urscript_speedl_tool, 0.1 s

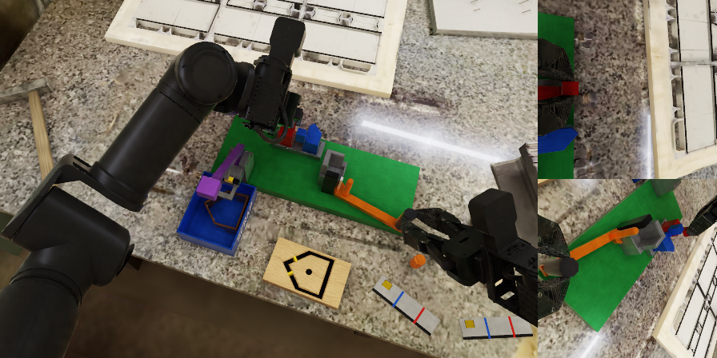R 255 703 254, -36 67 64, 87 0 49, 22. L 31 695 470, 16 88 46, 95 0 -32, 16. Camera 796, 0 90 43, 100 0 0

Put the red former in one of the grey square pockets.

speedl(in_tool([0.000, 0.000, 0.000, 0.00, 0.00, 0.00]), a=5) # right
rq_move(255) # right
speedl(in_tool([-0.002, 0.003, 0.004, -0.01, -0.06, 0.01]), a=5) # left
rq_move(175) # left
